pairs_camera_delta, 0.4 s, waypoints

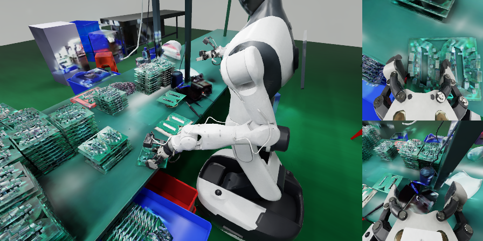R 123 -482 1302, -92 8 37, 26 -59 77, 120. L -153 193 866, -77 47 43, 9 -58 81, 89. Camera 703, 0 -79 -62

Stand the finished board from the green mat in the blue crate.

L: position x=+4 y=+3 z=-4 rotation rx=+0.1 ry=-1.8 rz=-1.3 grip=+15
